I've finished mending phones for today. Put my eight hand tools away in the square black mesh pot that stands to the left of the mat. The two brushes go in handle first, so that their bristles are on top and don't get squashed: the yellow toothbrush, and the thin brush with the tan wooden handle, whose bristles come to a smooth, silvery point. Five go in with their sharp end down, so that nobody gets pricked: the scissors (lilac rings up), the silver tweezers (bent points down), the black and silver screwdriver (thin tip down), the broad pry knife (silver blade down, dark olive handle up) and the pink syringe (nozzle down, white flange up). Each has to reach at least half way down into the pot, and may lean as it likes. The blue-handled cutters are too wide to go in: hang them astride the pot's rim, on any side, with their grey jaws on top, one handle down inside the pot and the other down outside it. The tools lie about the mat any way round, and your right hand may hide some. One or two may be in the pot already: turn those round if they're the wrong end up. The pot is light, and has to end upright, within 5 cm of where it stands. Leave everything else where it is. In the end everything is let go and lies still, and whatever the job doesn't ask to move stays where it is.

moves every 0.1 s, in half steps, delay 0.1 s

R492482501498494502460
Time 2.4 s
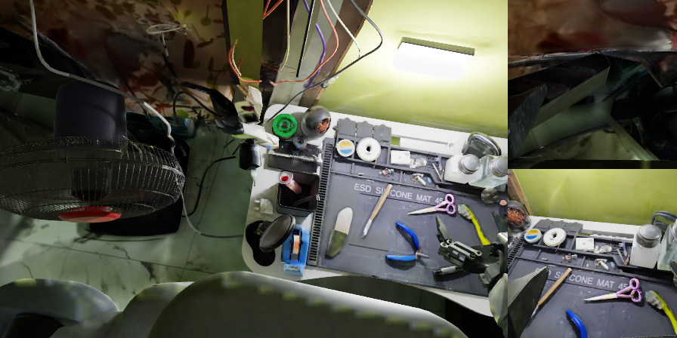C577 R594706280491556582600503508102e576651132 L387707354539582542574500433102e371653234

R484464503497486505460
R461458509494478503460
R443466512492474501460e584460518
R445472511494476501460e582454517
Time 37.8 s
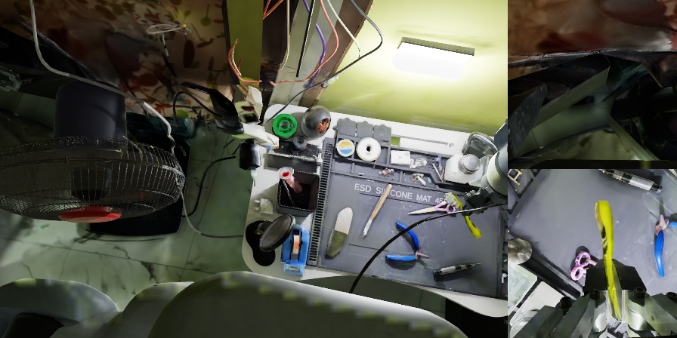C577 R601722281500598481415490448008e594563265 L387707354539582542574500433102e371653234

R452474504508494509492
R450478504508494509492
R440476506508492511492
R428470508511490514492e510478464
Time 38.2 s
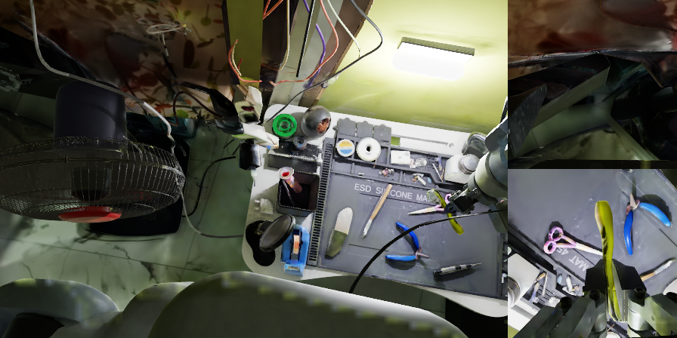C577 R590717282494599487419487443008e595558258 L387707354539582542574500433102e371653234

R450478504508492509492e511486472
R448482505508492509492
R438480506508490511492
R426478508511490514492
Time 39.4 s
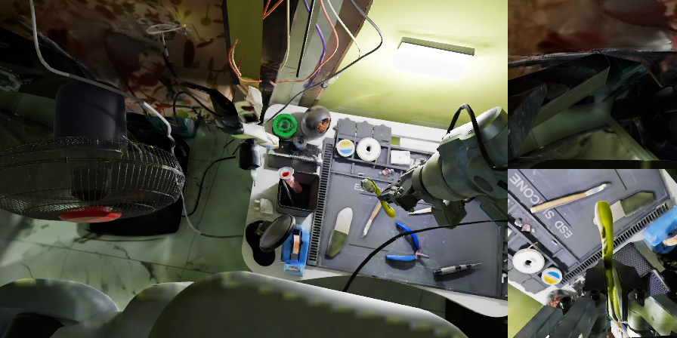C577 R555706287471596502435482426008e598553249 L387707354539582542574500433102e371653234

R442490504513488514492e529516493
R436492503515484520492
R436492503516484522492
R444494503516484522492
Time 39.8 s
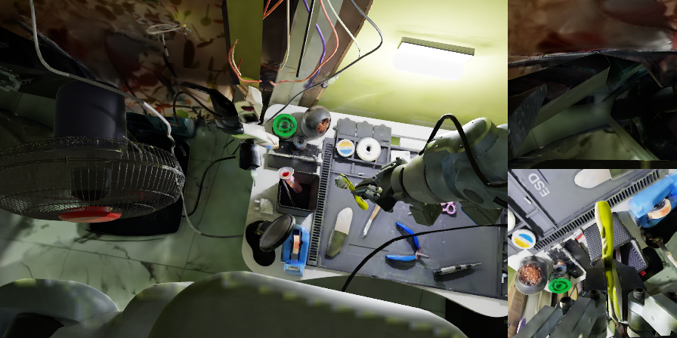C577 R543704289460591509444483419008e603556248 L387707354539582542574500433102e371653234

R452496502516484522492
R458498501514486522492
R464500500513486520492
R470502501515486520492
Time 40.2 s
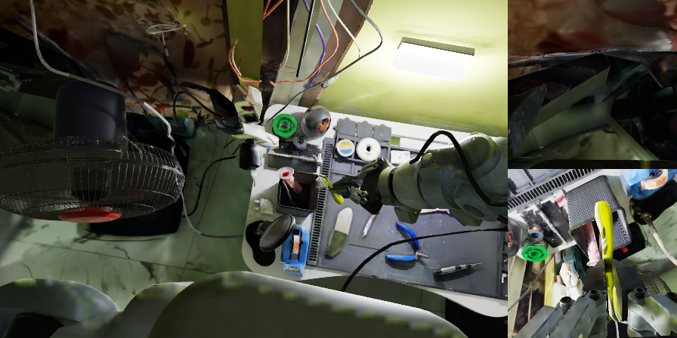C577 R533702289445582513457486411008e609562249 L387707354539582542574500433102e371653234

R476502504516486522492
R480502503516486522492
R482502503515486520492
R480502503515486520492
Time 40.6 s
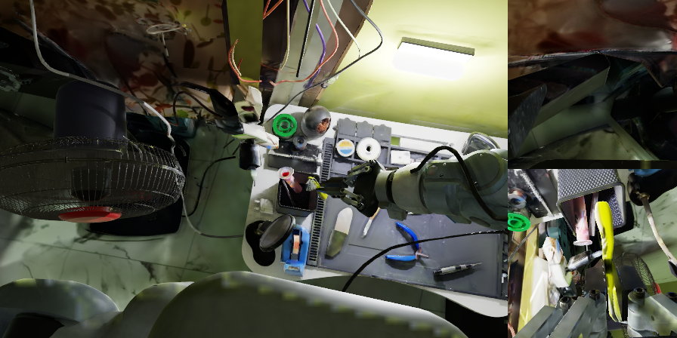C577 R527702290431571516470492405008e615569250 L387707354539582542574500433102e371653234

R490504504508492511492
R493504505508494509492
R487502504510490512492
R487504504511490514492e534550494
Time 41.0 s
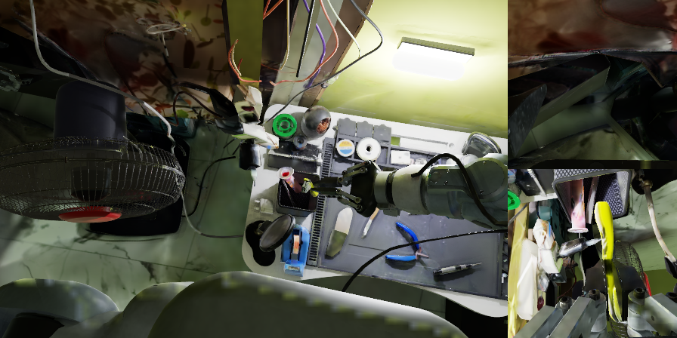C577 R524702290424563515478497403008e618576251 L387707354539582542574500433102e371653234

R490504504508492511492e535550488
R489504506506496509492
R487504504508494509492
R490504504505496507492e521536492
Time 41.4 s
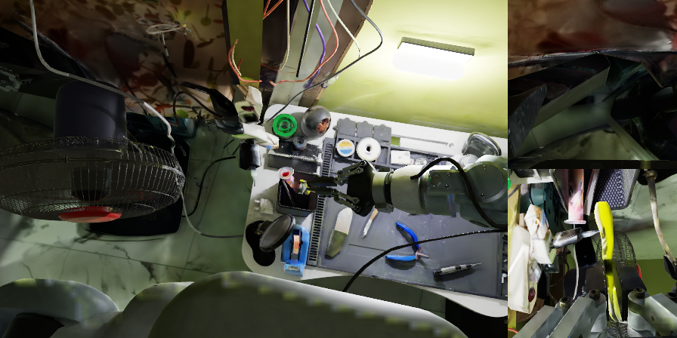C577 R521703291418556514484501401008e623584251 L387707354539582542574500433102e371653234

R498502502e520524487
hold
hold
hold
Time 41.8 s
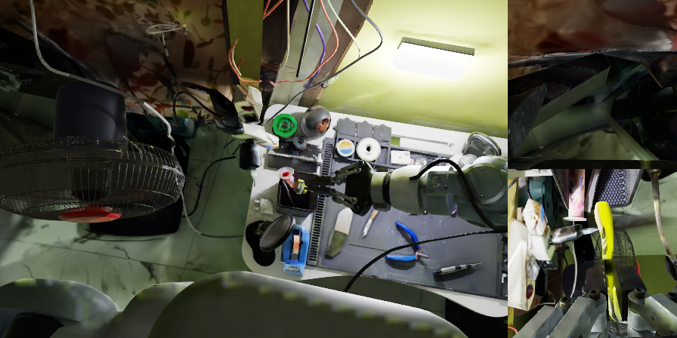C577 R521703291417554514484502401008e625588250 L387707354539582542574500433102e371653234

R498518500499498496492
R498536500499500492492
R496552499498500488492
R493560497496500487492e489530534
R491562497496500487492e488532537
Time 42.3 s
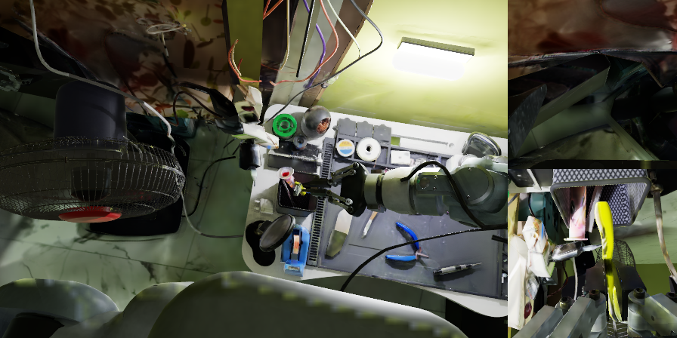C577 R520710291420559514485502401008e623590255 L387707354539582542574500433102e371653234

R492554499496500488492
R494538499499498492492
R496530501499500494492
R498530500499500494492
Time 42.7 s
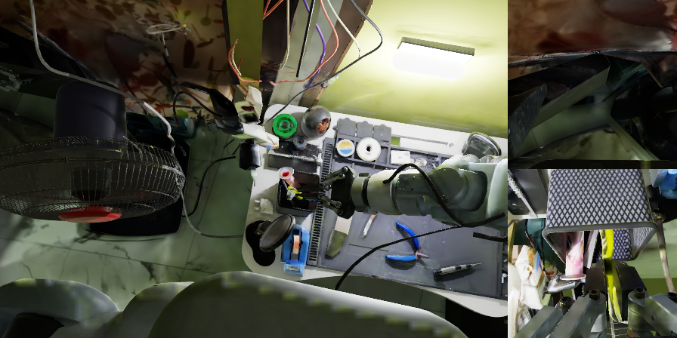C577 R519720291425564512485501401008e621595261 L387707354539582542574500433102e371653234

R498528498497500494492
R498522500
R498512500499500496492
R498512500
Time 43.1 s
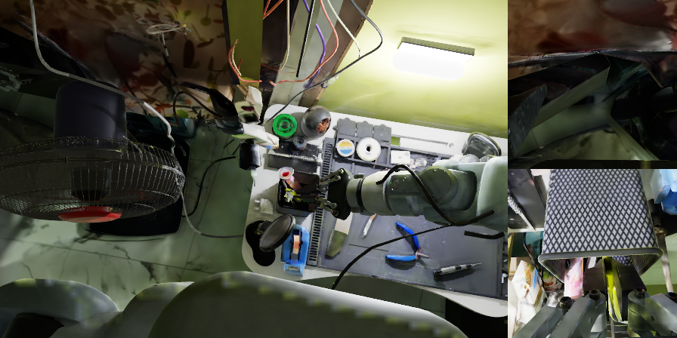C577 R519724291427567512485501401008e619597264 L387707354539582542574500433102e371653234

R496512501
R498514498499500496492
R498514500
R496512499
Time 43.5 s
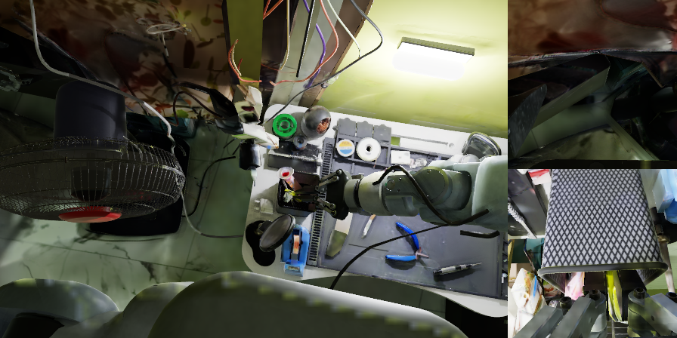C577 R519727291428569512485501401008e618598266 L387707354539582542574500433102e371653234

R498508498498500498514
R500504500500500498509
R500502500500500500507
hold
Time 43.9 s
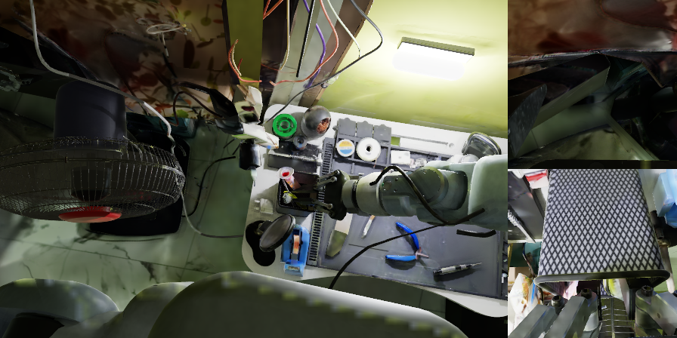C577 R518728291429569512485501401016e617598267 L387707354539582542574500433102e371653234

hold
hold
hold
R510492496
R518482497
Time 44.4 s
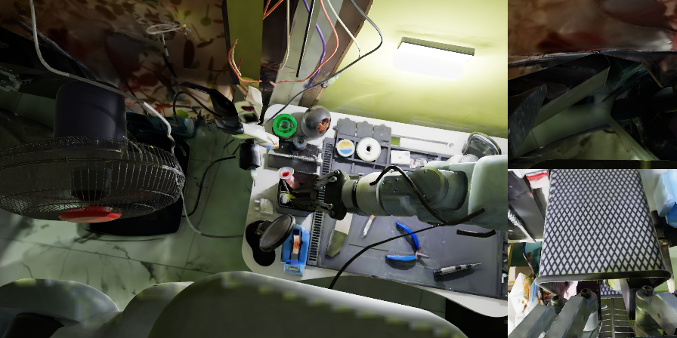C577 R519728291429569511485501401016e618598266 L387707354539582542574500433102e371653234

R526464498
R528452497
R526454496496506501512
R524460496492514501512
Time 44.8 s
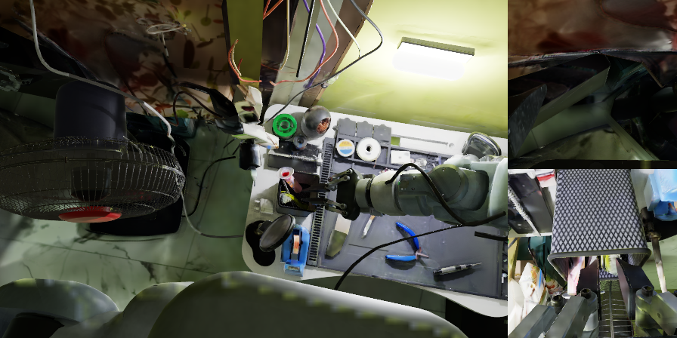C577 R524721290429569511484500401018e621592260 L387707354539582542574500433102e371653234

R527468491484522501509
R529472489480530501500
R531478489480532499500
R532482485478532500500
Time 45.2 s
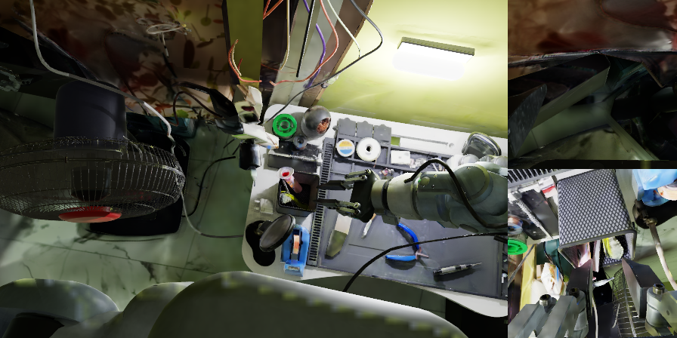C577 R530716289431571516467489406028e625587250 L387707354539582542574500433102e371653234

R534484484479532497500
R534490484479532497500
R534494484481532495500
R536498486481532493500
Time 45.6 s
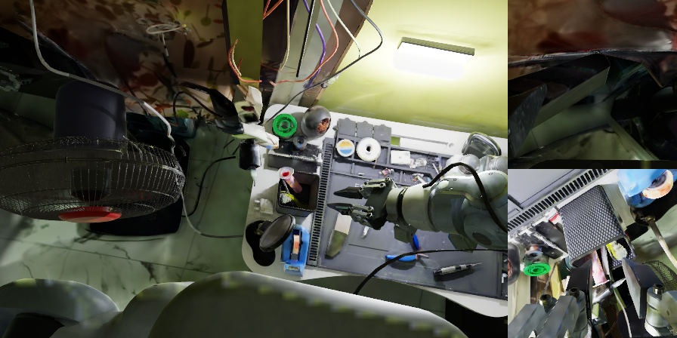C577 R537714286437575520446476419028e628583241 L387707354539582542574500433102e371653234

R532500485481532493500
R532504485483532493500
R530506485484532490500
R530508485484534490500
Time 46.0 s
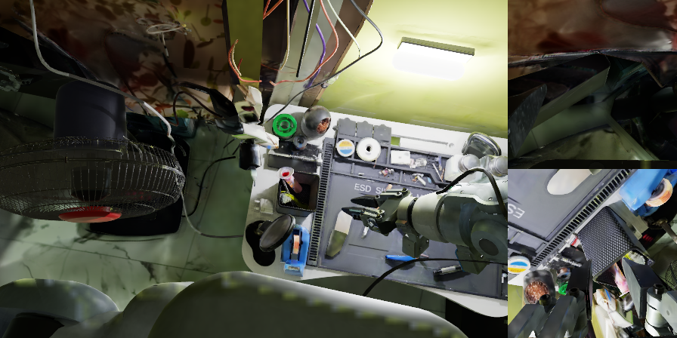C577 R545715284446581523427470438028e629581234 L387707354539582542574500433102e371653234

R528510483484532490500
R526514484484532489500
R524516486486534488500
R522516486486532488500e506514501
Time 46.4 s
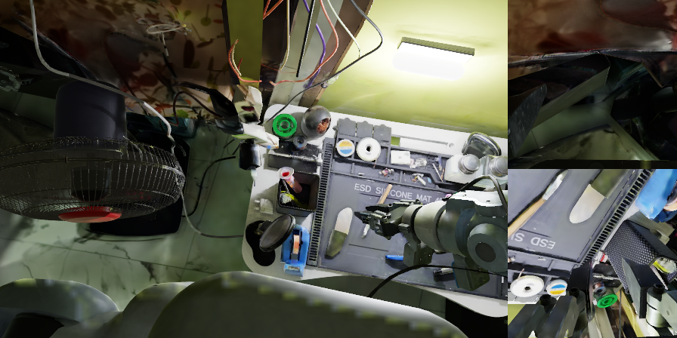C577 R551718281459588526412471462028e630580232 L387707354539582542574500433102e371653234

R520518485486532490500e506518509
R516520487488532490500
R514522489490534488500
R512522490490532488500
